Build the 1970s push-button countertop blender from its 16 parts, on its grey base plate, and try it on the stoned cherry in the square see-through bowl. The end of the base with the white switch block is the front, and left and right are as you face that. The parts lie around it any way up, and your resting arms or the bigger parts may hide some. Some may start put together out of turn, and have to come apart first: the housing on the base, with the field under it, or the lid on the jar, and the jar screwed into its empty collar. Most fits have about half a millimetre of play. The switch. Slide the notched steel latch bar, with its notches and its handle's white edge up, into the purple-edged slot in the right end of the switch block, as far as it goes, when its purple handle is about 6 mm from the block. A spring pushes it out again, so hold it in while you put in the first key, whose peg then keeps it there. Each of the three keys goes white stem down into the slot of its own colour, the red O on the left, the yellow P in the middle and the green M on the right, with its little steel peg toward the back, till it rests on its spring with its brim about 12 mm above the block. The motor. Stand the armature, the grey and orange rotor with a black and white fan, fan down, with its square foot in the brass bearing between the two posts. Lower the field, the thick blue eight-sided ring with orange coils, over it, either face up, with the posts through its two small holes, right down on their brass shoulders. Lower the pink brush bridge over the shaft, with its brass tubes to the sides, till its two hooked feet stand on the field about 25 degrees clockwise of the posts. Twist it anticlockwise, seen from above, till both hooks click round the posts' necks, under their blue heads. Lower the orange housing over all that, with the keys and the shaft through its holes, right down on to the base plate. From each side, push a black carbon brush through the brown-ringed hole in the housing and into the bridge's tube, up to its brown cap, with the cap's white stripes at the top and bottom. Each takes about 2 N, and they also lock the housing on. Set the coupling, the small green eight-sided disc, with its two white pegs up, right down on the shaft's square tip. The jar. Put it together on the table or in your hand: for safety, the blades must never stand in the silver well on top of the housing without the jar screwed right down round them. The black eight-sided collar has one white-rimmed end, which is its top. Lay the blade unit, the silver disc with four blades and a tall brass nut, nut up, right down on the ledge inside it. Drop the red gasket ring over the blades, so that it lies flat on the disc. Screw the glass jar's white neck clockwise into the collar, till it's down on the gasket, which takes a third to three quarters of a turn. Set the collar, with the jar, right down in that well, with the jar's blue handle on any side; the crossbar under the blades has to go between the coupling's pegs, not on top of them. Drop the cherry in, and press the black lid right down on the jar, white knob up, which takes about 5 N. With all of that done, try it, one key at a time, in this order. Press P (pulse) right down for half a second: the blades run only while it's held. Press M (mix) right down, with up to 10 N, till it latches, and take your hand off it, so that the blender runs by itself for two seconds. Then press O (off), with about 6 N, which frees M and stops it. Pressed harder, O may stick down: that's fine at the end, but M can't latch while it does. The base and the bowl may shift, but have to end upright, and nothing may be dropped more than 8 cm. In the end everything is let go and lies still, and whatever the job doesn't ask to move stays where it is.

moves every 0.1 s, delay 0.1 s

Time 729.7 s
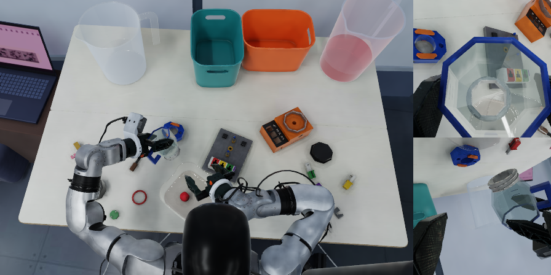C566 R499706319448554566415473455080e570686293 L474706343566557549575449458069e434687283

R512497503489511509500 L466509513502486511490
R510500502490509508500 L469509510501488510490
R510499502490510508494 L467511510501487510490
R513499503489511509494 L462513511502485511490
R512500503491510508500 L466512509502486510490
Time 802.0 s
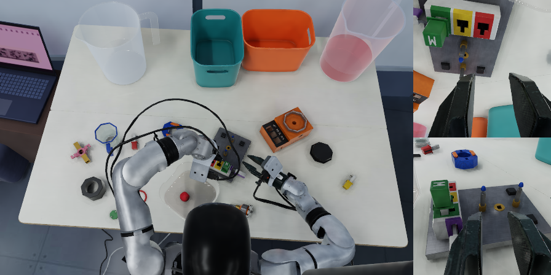C566 R535730337425521562562494578021e583698270 L506719337511594531404502530029e465661302

R514493515502516504505 L461506507501490501500
R517493514502517504505 L461507505501490501500
R516493511502516504500 L461507505502490501500
R519493510502516504500 L462508504502491501507e476509491
R520493509502516504500 L462509503503491501507e476510490
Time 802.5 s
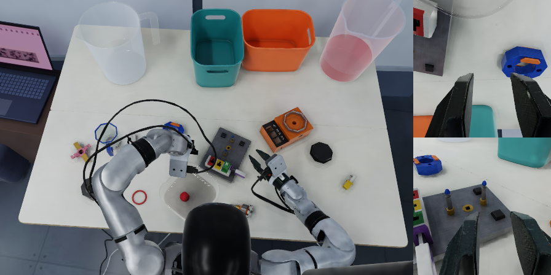C566 R541730342441518578579495561025e584699269 L488722341505594533401501512031e455662299

R522494507501516504500 L463508503504491501500
R523494505501516504505 L465506504507493501500
R524494504500516504505 L465509504507493501500
R525494503500516505500 L464511503507494502500
R526495501500516505500e503501489 L464513503507494502500
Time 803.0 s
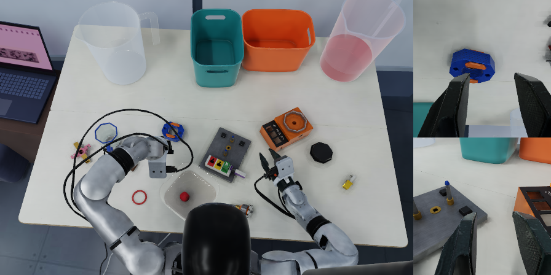C566 R551729344460517590591498541029e585699266 L470726343498592540400499498036e445666294

R527497499500517504500e503501489 L464514504508495501500
R528496499500517504500 L465514504509496501500
R527496498499515504500 L466515507510497501500
R530498496498516504500 L467517509510497501500
R529499495498516504500 L467517510510498500500
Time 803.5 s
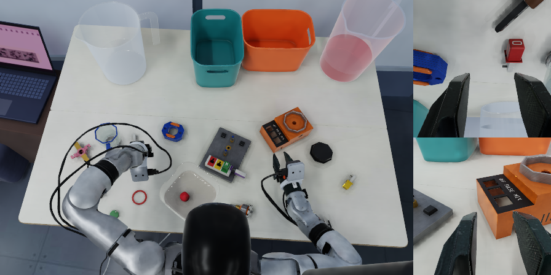C566 R562730342482518597598502518030e586698261 L453734345493587549401499489036e438669289

R533500492498518504506 L477509508508498501500
R538501489497519504506 L489502505505499501500
R530500491498515503500 L498499503
R530500490497515503500
R534502488496517503500
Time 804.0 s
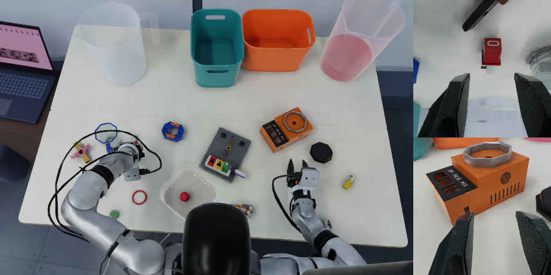C566 R577731337506523597599507492035e587695257 L447737348492582556401499486036e437672288

R530502489497514503500
R529502488497515503505
R534504484496517502505
R529504486496515502500
R530504485496515502500
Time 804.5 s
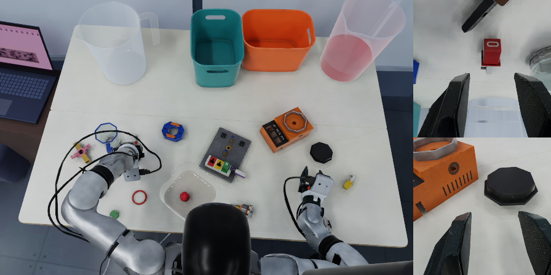C566 R589734330526530592595508471039e588692255 L447737348492582556401499487036e437672288

R533506482495517502500
R529505484495515501500
R526505485495514501500
R525505485495514500500e500498494
R525506484495514500500e500499494
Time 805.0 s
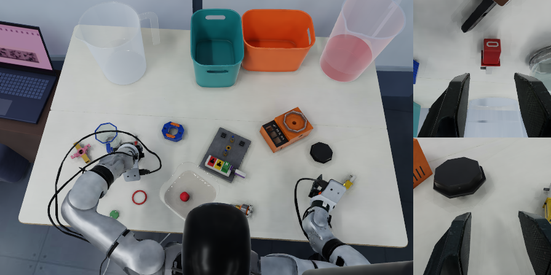C566 R600736323544537582587506451039e589690254 L447737348492582556401499487036e437672288

R518503490497510500500
R515503492497508500500
R515504491497508500500
R515505491496508500500
R514504492497507499500
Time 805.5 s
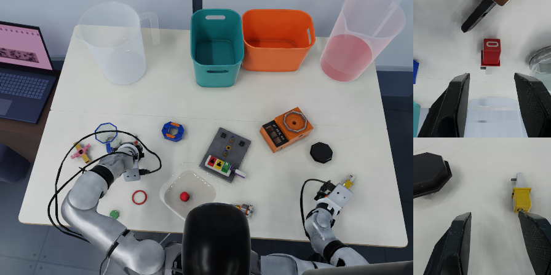C566 R606738319553541574580505440039e589690252 L447737348492582556401499487036e437672288

R512503493497506499500
R511502494498506499500
R511503494497506500500
R511502495498505499500
R508502496498504499500
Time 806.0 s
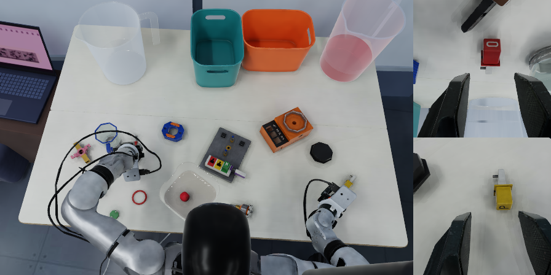C566 R610739316559544568575502434039e589690252 L446737348492582556401499487036e437672288

R506500497
R503501498
R502501498
R503501498
R503501498
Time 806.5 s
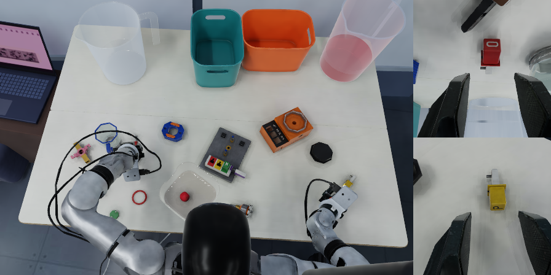C566 R611739316561544566573501432039e589690253 L446737348492582556401499487036e437672288

R502501499
hold
hold
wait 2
R506506504500499501500
R511511508501498500500
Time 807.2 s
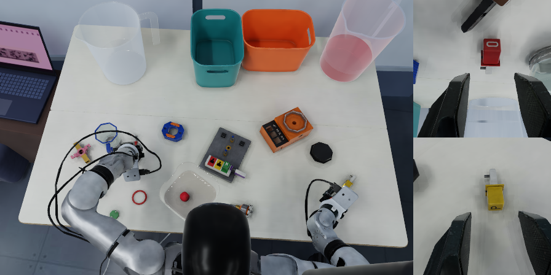C566 R612740316561544566573501432039e589690253 L446737348492582556401499487036e437672288

R512511508
R511509507
R509507507
R507506507
R505504504
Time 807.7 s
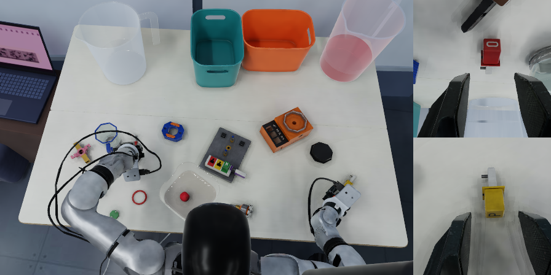C566 R616744319560543567573502432039e588695254 L446737348492582556401499487036e437672288

R504504504
R504504505
R504503505
R504502505
R503503505
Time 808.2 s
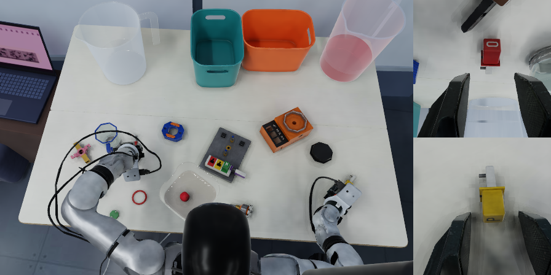C566 R618747320560544567573502432039e587697255 L446737348492582556401499487036e437672288

R502502504
R501500503
R499500501499498500466e499503497
R499500501499498500466e499503496
R498499502499497499479
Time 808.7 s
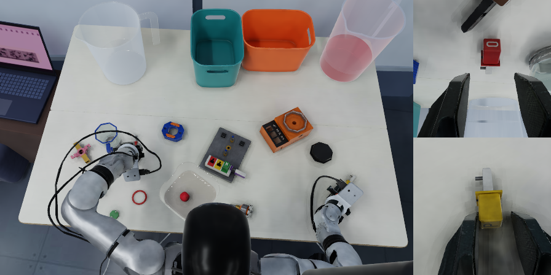C566 R619747320561544566572502431018e586698255 L446737348492582556401499487036e437672288

R496500503500497499488
R498500502500498499488
R499500501500499499488
hold
hold
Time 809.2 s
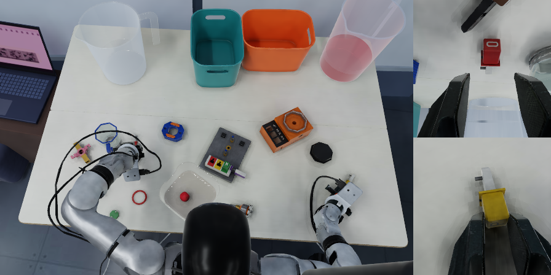C566 R619747321560544567574501433018e586699255 L446737348492582556401499487036e437672288

hold
hold
hold
R500488499
R500475500
R493462512507498498490
